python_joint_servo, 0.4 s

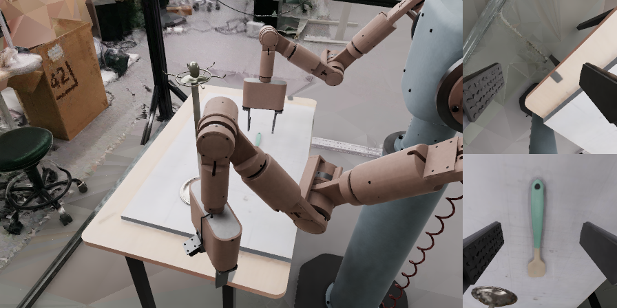R joints -55 84 81 -85 22 117 97, 469 -238 59, 0 17 -99, -99 -13 -2, 82. L joints -128 -107 86 -104 25 137 -29, 437 412 143, 5 0 -100, 66 -75 3, 81. Camera 286 791 769, 22 -75 -63, -96 -28 0
right.servo_j([-0.957, 1.463, 1.414, -1.486, 0.391, 2.046, 1.693])
right.gripper.move(0.082)
left.servo_j([-2.236, -1.874, 1.502, -1.822, 0.440, 2.397, -0.514])
left.gripper.move(0.081)

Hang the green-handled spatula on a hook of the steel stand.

right.servo_j([-0.967, 1.469, 1.417, -1.484, 0.389, 2.041, 1.704])
